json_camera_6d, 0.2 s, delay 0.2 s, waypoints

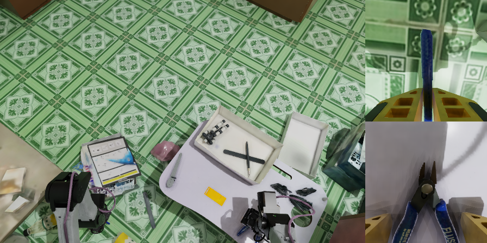R 277 395 971, 3 40 92, 82 52 -25, 66. L -375 448 1182, -17 34 93, 49 -79 37, 8. Camera 1321, 0 -42 -91
{"right": {"position": [0.277, 0.395, 0.971], "rotation": [0.576, -0.755, 0.312, 0.817, 0.520, -0.248], "gripper": 0.066}, "left": {"position": [-0.375, 0.448, 1.182], "rotation": [-0.858, -0.513, 0.030, 0.486, -0.790, 0.374], "gripper": 0.008}}

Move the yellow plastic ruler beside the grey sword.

{"right": {"position": [0.272, 0.378, 0.934], "rotation": [0.452, -0.822, 0.346, 0.892, 0.409, -0.193], "gripper": 0.066}, "left": {"position": [-0.375, 0.448, 1.182], "rotation": [-0.855, -0.517, 0.025, 0.489, -0.790, 0.369], "gripper": 0.004}}
